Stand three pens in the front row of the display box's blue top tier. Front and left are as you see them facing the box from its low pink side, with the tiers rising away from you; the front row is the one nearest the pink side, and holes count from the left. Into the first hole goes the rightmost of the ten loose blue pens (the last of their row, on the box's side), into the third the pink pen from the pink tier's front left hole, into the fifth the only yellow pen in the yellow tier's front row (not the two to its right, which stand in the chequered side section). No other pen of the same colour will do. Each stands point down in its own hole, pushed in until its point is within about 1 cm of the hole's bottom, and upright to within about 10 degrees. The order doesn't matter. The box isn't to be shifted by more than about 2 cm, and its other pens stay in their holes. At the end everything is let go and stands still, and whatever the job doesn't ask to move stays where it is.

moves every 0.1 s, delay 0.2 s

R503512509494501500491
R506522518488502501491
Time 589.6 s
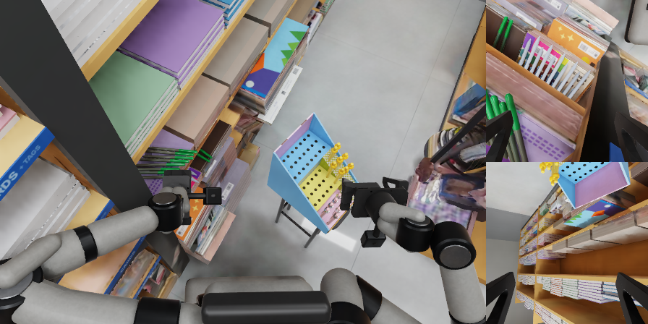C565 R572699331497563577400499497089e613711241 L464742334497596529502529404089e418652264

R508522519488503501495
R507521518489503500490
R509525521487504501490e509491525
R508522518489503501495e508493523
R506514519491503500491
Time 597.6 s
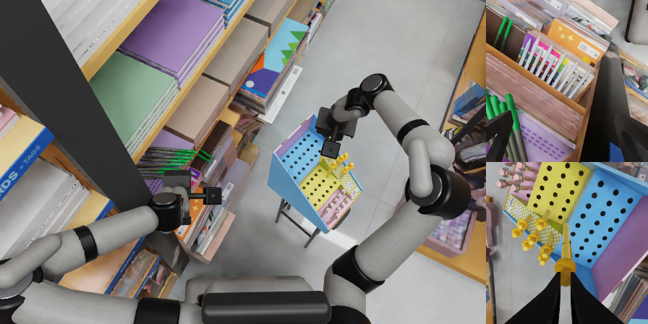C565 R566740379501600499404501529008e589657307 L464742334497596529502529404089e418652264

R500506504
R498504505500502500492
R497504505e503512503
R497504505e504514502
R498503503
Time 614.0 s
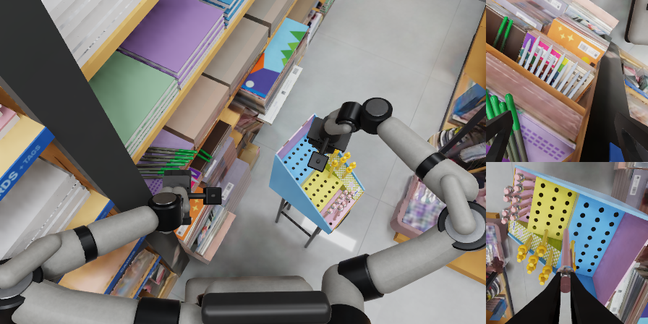C565 R559738369501600499409501542008e605668296 L464742334497596529502529404089e418652264

R493505508
R494504507501501501493e492493507
R494504505e492492506
R496504504
R494504504
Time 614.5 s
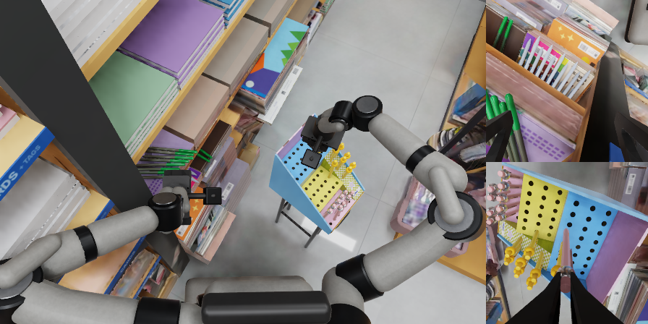C565 R557742372500600500410500543008e602668300 L464742334497596529502529404089e418652264

R496505505
R497503504
R498501501
R498500501
R498500501
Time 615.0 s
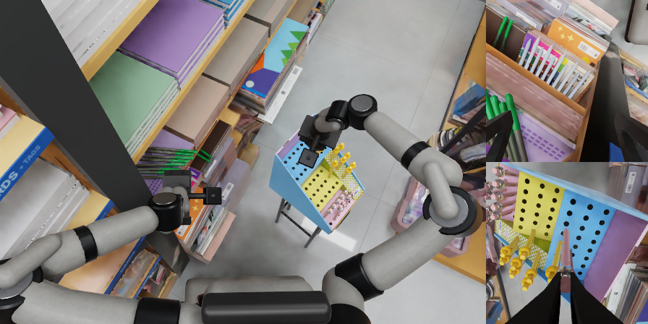C565 R556743373501600500410501543008e600667302 L464742334497596529502529404089e418652264

R498500501
R498500501
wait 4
R500501499
R499503496
R499504495
R500506496
R501506498
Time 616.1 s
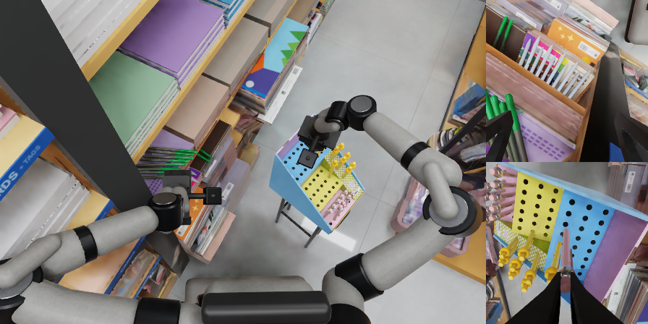C565 R555744373500600500410500543008e600667302 L464742334497596529502529404089e418652264

R500506499e497495502
R500506499e496494503
R501506499
R500505499
R501507499
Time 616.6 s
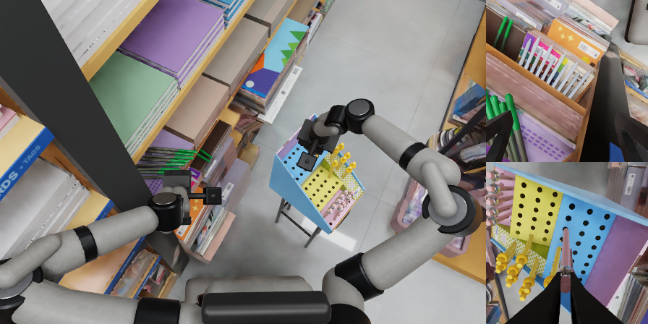C565 R555747372499600500410499543008e600667302 L464742334497596529502529404089e418652264

R500508499
R500509499499500500493
R500508499e495496504
R500507499e495495504
R500506499
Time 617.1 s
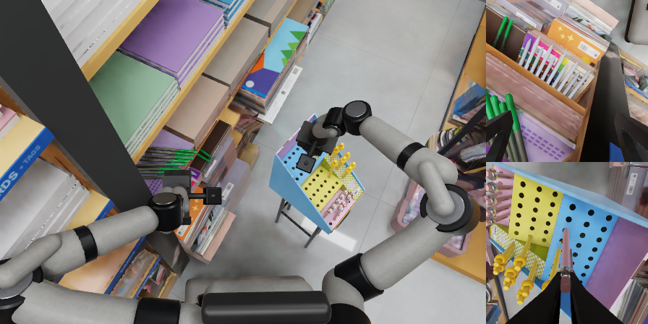C565 R555750372499600500410500543008e599667303 L464742334497596529502529404089e418652264

R499505499
R500507499499499500493
R500507500
R500508500
R500507499
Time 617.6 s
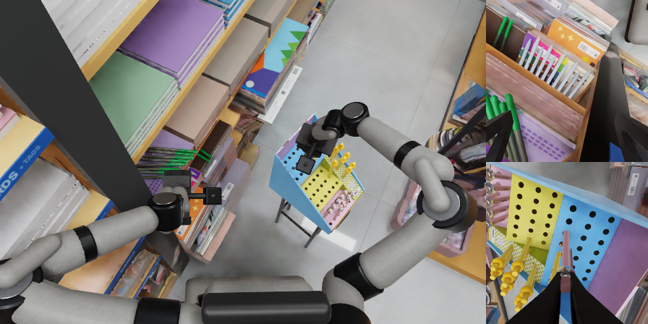C565 R555752372500600499410500543008e598667304 L464742334497596529502529404089e418652264

R500507499
R500507499e496498503
R500505499e496497503
hold
hold
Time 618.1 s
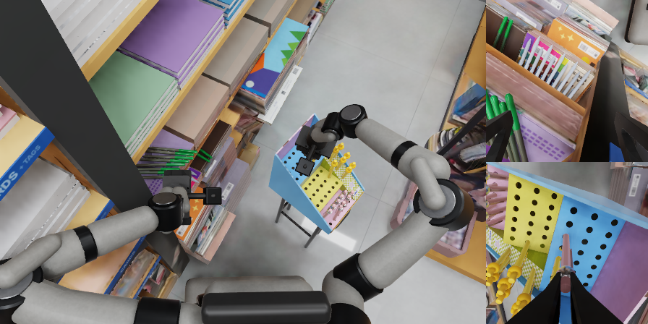C565 R555756372499600499410500543008e597668306 L464742334497596529502529404089e418652265

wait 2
R500500499500500501515 L501493497500502508500
R500500499500500501515 L502486494500504516500
R501485499500500500513 L508485494500506517494
R502470499 L507489495500505515494
R502463501 L505492496500504512500e523482517
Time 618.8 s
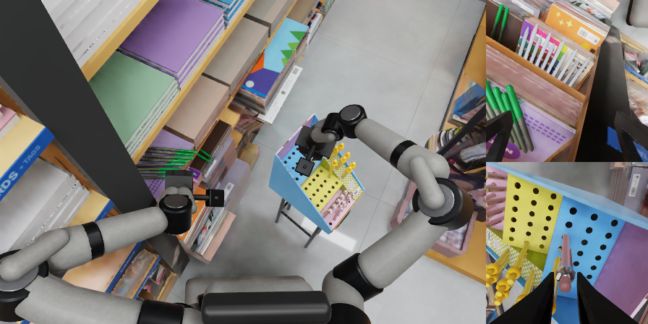C565 R555755372499600499410500543021e597667305 L464738333482594529495528404087e422649269

R504464501503497504500 L505492496500504512500e526480516
R507465499504493507500 L502489501501504514500
R509469500505494508500 L502491501501504513500
R510468502506494507500 L501495498500503514493
R510464504507494509500 L501495500500503515493
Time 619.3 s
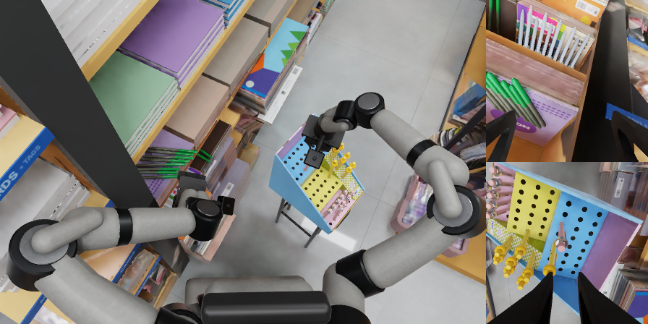C565 R557738372491600503407491536022e601662299 L466734330464588529483525405084e433641278

R510466504506494508500 L503496500500504513500e535485516
R510467503506494508500 L502496501500504513500e537486514
R509466502506493508500e509506490 L502495502501504514500
R509467502506495508500 L502497502501503513500
R508466502506494508500 L503512506499502510480
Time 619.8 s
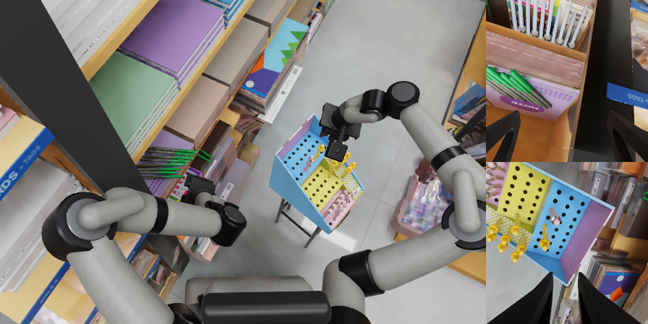C565 R562721373477597510406475523022e605663294 L467732330445577532473519406076e448638288

R508465501506493508500 L505526513498502507480e528517533
R507466502507494509500 L506532512497503505491e526520531
R506467501506494508500 L505531513498503503493
R506467501506494508500 L504533515499502502492
R506466502506494508500 L501535514498501502495
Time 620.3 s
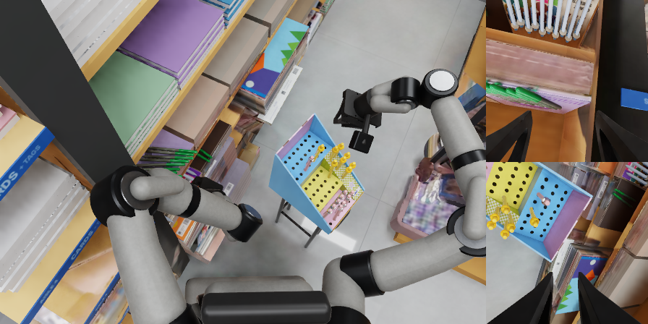C565 R565707374464592515408462511022e607664292 L468741335437571532468514406054e459643300

R504479501504496505500 L502523509
R503479501504495505500 L502522511500501501491
R504474500504493507500 L502528515500502501491e516520514
R507468502505494508500 L501536515499502502495e520525515
R503481501503496504500 L503523508
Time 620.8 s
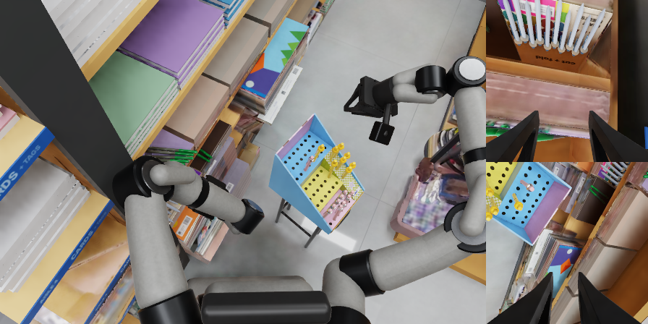C565 R568692374451585519413450498022e605662293 L469754342436570532467513407041e463655309

R502493500 L505523510499502501492
R500497499 L502528514499502501492
R499500498 L502534516499501501500
R500502499 L502524508
R500502499 L502522511498501501491
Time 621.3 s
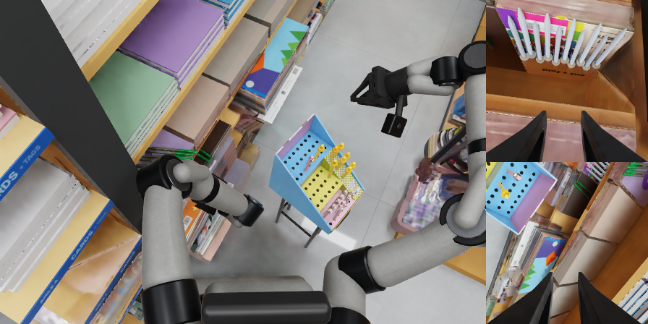C565 R569685375445581520417445492022e602657295 L469769350434568533465511407030e470666315

R501502499 L500526517498502502491
L501531521499502502495
L503522510
L503520512498502500494
L499522521497502500494
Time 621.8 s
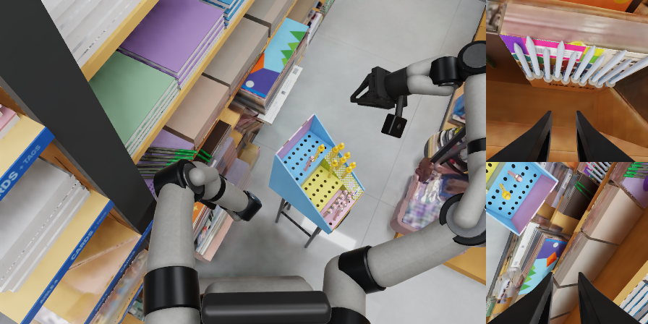C565 R569685375445581520416446492022e601656295 L468781358433567533463508407021e474677318

L498523525497502500500
L500517515498502500500e495517501
Re498494498 L501513513497503499500e490513501
Re498493497 L497512512496502498500
R499498502 L493508515497501499500
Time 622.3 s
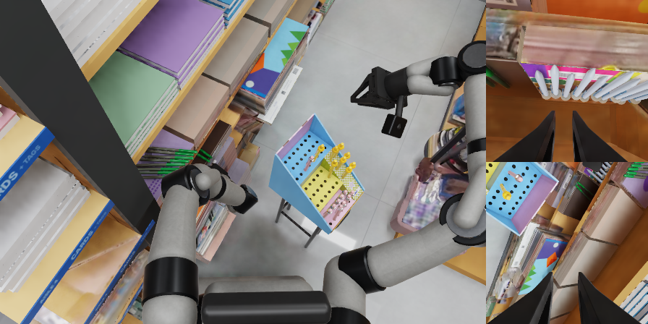C565 R569686374445581518417445492022e601656295 L470790368436569534457505410015e475684318

R498498502 L495505513498501499500
L497506509498502499500e489507500
L498505507498502500500e487508500
L495506503497500500500
L497506502
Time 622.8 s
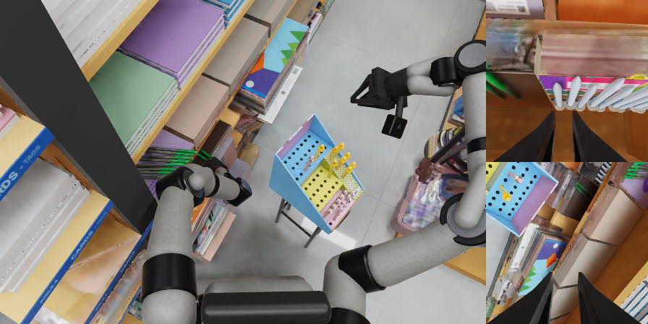C565 R569686375445582519416446492022e601655294 L468792375438571534454503411015e472687319

L499504505499500499500
Re498493498 L499503506e491505500
Re498493498 L500503505499501499500e490506500
R499498500 L495503500
R499498500 L496503497
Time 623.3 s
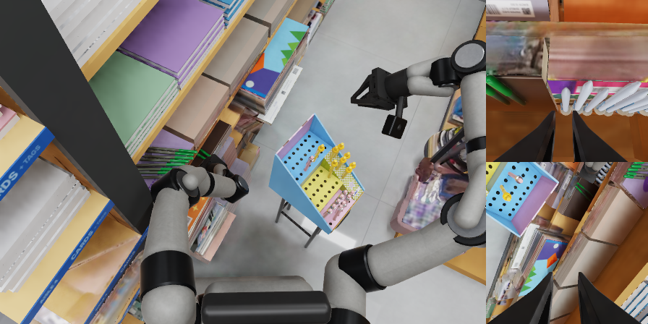C565 R569686375445582519416446493022e601654294 L468793377440572534453502412015e470689319

L499502497
L500502497
L500502497
L500502498
L500502498
hold
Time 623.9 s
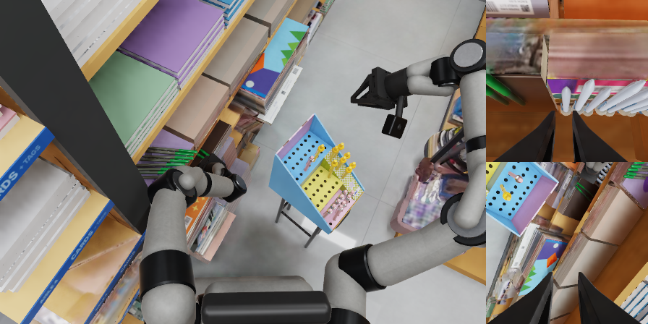C565 R569686375445581519416446492022e600653294 L466794377439573533454501411015e468689319

hold
hold
L499502501
L499505501
L498506502499500499500
L498505504
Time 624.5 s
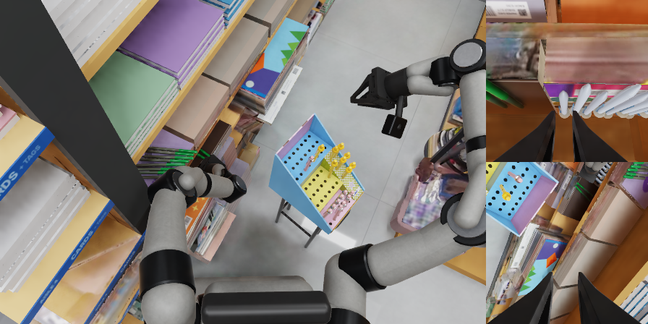C565 R569686375445581519416446492022e600653294 L466795376440573532454500411015e468690318

L498504506
L497504505e492509499
L498504505e490508499
L494505502
L494505501
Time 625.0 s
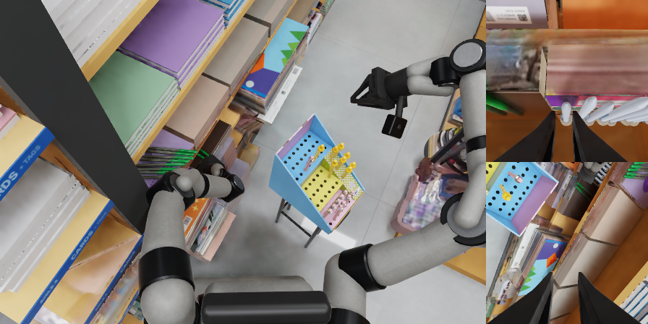C565 R569686375445581519416446492022e600653294 L466798378441574532453501412015e467693318

L494502503
L494500506
L493499507
L494499507
L494500506
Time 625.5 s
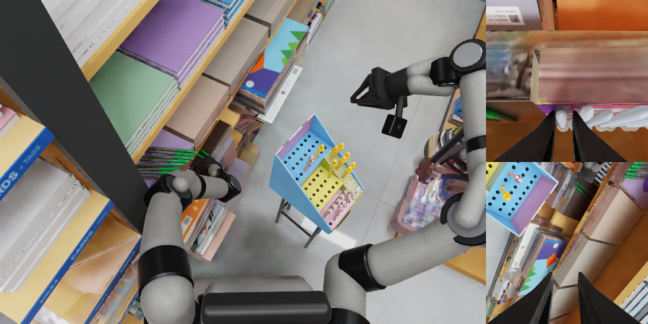C565 R569686375445581519416446492022e600653294 L463800378440574530454499411015e465695318

L496500506e492503499
L497501505e493503499
L496502501
L499504499
L499504501
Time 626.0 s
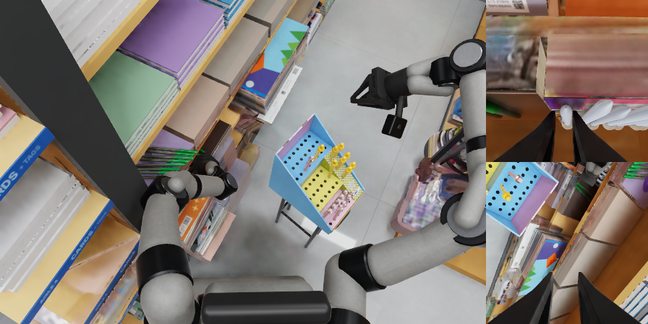C565 R569686375445581519416446492022e600653294 L461800380440574532453500412015e463696318

L500500500
L500500500
hold
hold
L499500501500500500485
L499500501500500500485
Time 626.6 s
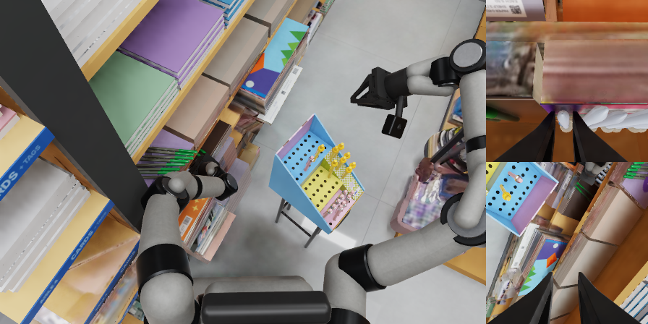C565 R569686375445581519416446492022e600653294 L461800380440574531454500411015e463696318

L500500501500500500492
L500500500500500500492
L500500500500500500492
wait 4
L517487497504504504492
L533474494509508509492
L546477498509514507492
L547485506507518504492
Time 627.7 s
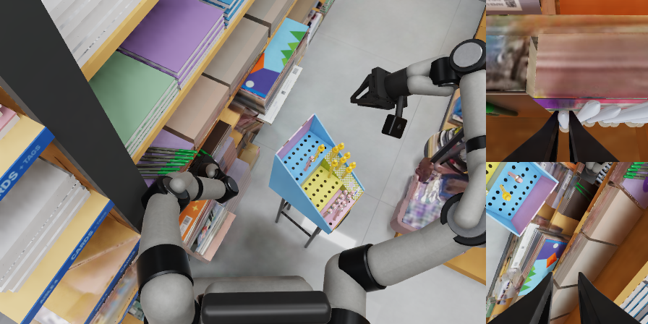C565 R569686375445581519416446492022e600653294 L464797377436567537451500413009e465696318

L536492509506519504492
L531496510506519504492e504506499
L535498512506519503492e502510499
L535502509505517502492
L533502510505517502492
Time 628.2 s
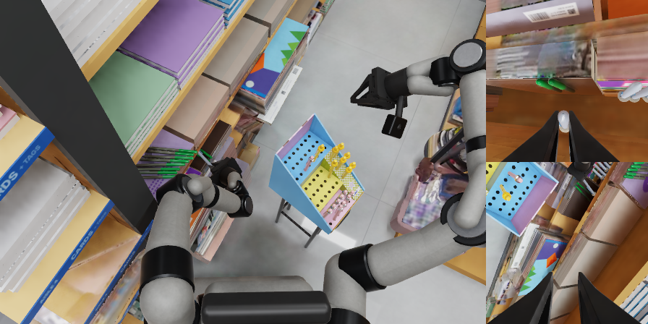C565 R569686375445581519416446492022e600653294 L484792383449557564424505435009e472696318

L532498515506519503492
L530495516507519503492
L529493516507519502492e494508499
L527490516506519502492e490506499
L518490516506516502492
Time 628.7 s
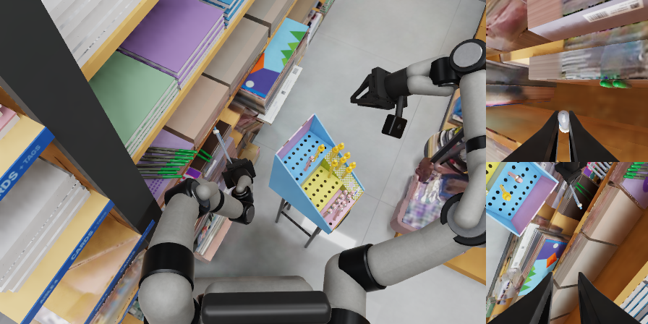C565 R569686375445581519416446492022e600653294 L500792390472548583406505465009e474699317

L514485519508516503492
L519478521509518502492
L520474519508518502492e489494501
L518468521510518502492e486493502
L511468520510516502492
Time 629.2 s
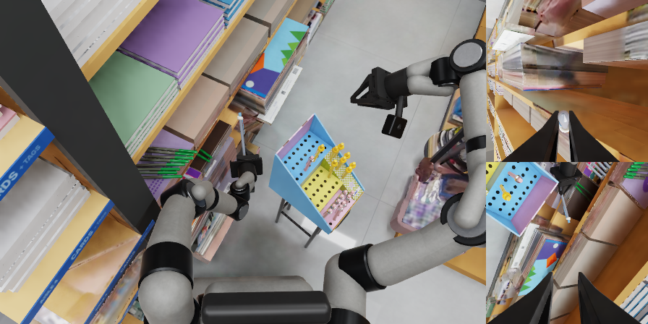C565 R569686375445581519416446492022e600653294 L509786396495538592400504493009e472700317

L513469517509516502492
L517462516510517502492
L517458515510518502492e489487502
L516459512510518502492e486488501
L513460510511516501492
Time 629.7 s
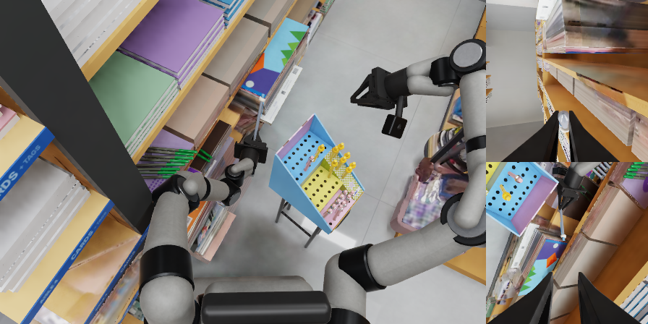C565 R569686375445581519416446492022e600653294 L518771404524524594403499525009e469695318

L517463503510516501492
L519460501511517501492
L520458498512517501492
L519460496512516501492
L520461490512517500492e493490500
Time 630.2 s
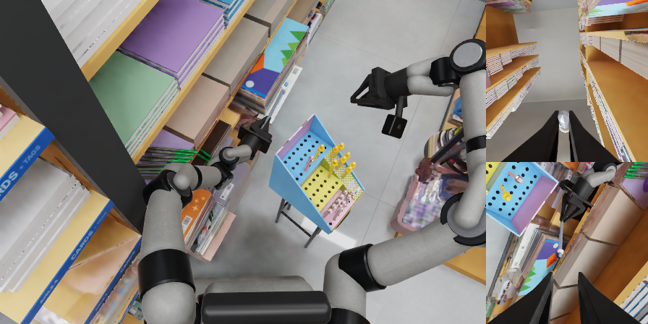C565 R569686375445581519416446492022e600653294 L527753406551510585415490552009e465689318

L521460486512517500492e493490500
L517465484512515499492
L519468480512516499492
L519470478512517499492
L518469478512517499492
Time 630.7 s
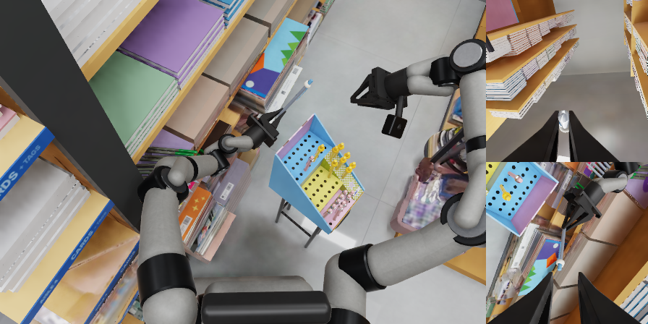C565 R569686375445581519416446492022e600653294 L537736400574495568433477571009e464685318

L518471477512517499492
L517473476513516498492
L517472473513516497492
L519470470512517497492e502496501
L513480481508510498492e500497501
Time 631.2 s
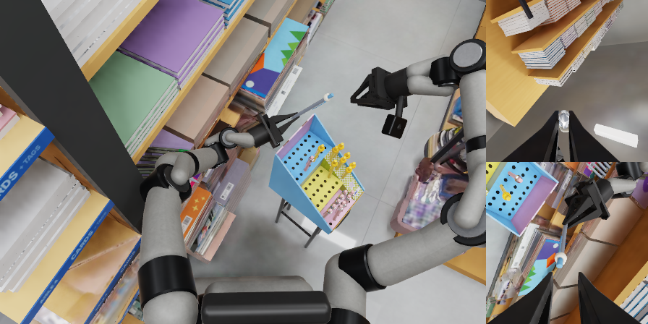C565 R569686375445581519416446492022e600653294 L544724388589483542455463581009e466683318

L503490494503503498492
L499499499
hold
L501498498
L501497498
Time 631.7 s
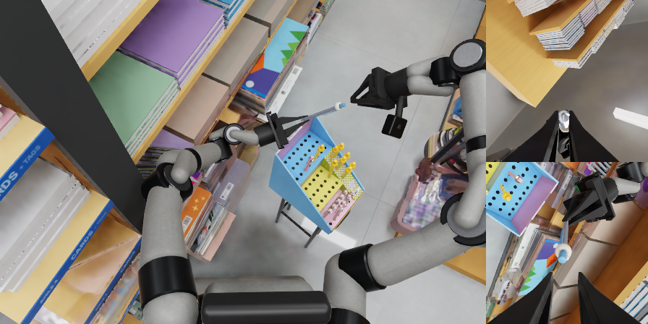C565 R569686375445581519416446492022e600653294 L549718382593478529464456582009e467682319

L500497499
L500499499
hold
hold
hold
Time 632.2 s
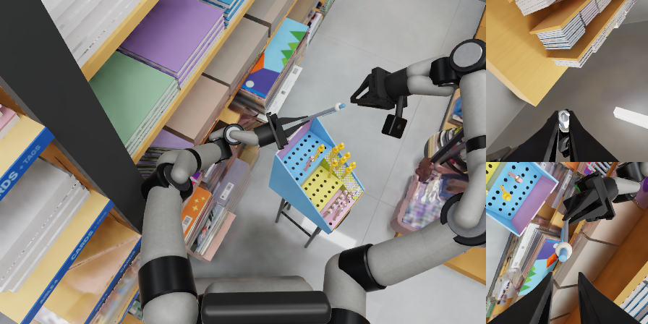C565 R569686375445581519416446492022e600653294 L549717382593478528464456582009e467682319

R496507502
R493513503
R495511502
R498511502
R497510503
R496510502
R499508502e499497499
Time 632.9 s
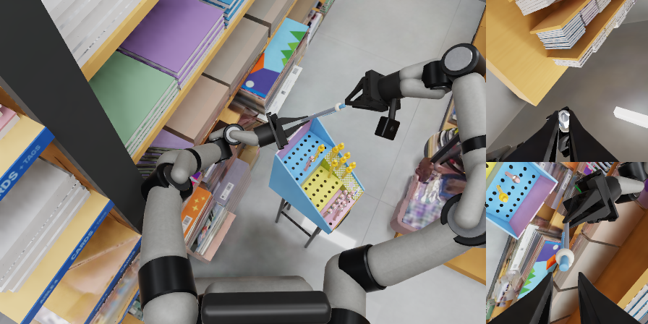C565 R566690376445581519417445493022e601654294 L549717382593478528464456582009e466682319

R499506502e498495499
R496503501
R495504501
R497506501
R498505502
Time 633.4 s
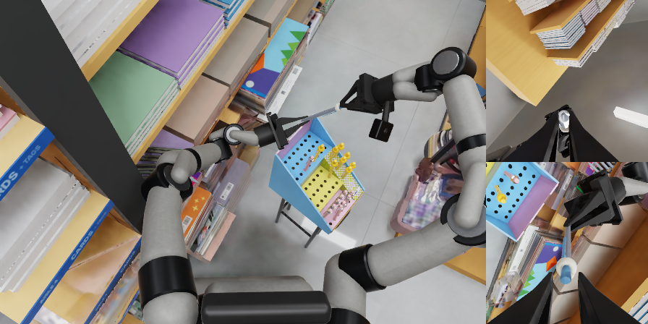C565 R564693376445581519416446492022e601654294 L549717382593478528464456582009e466682319

R499503501500500500478
R499502500500500500478
R500502500500500500491
R499501500500500500493
R500501500500500500493
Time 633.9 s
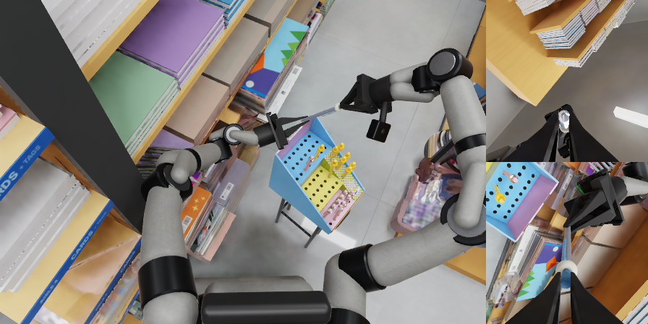C565 R564694377445581519416446492008e600654294 L549717382593478528464456582009e466682319

R499501500500500500493
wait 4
L500500500500500500515
L500500501500500500515
L500500501500500500512
L500500500
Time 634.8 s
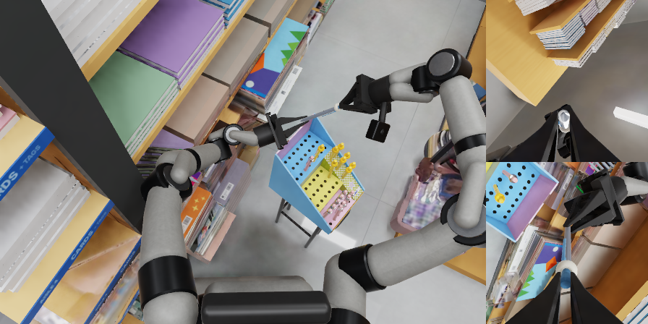C565 R564695377446582519416446492008e601654294 L548717382593478529464456582021e466682319

hold
hold
hold
R502485496 L500500500500500500523
R504471491 L500500500500500500523
R505461488 L500500500500500500513
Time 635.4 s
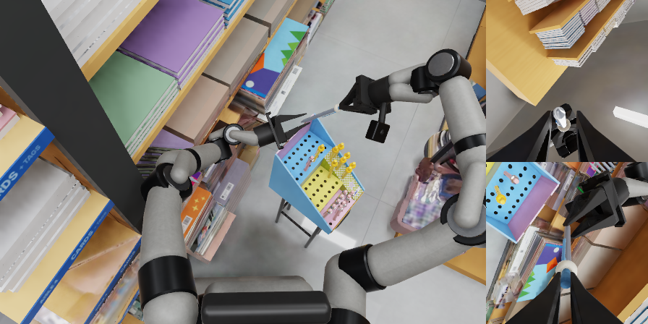C565 R564695377446582519416446492008e600653294 L548717382593477529464456582027e466682319

R502474492
R498490491498501495493 L494504514497495503500
R495498487495502491493 L488508528494490506500
R494496490496501492493 L488506524495491505500
R489503494497501489493 L487505523495490505500
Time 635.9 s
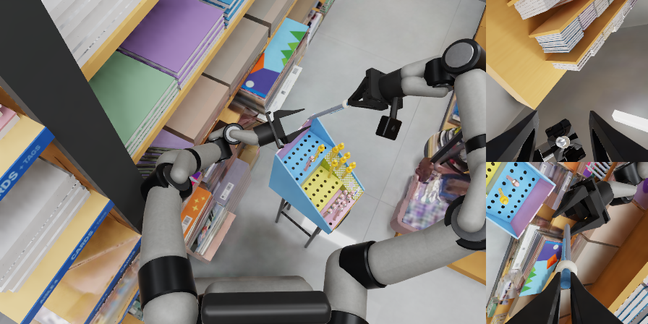C565 R566686371450585517413450497008e596644290 L547719387592483535461458582044e466681318

R486520492493503484493e467470498 L487509527493488506500
R484529490491503482493e460469501 L485509529493486506500
R485528491492503482493 L484510527492485505500
R486528492492504482493 L485512525492485505500
R488530493492504481493 L483515525492485505500
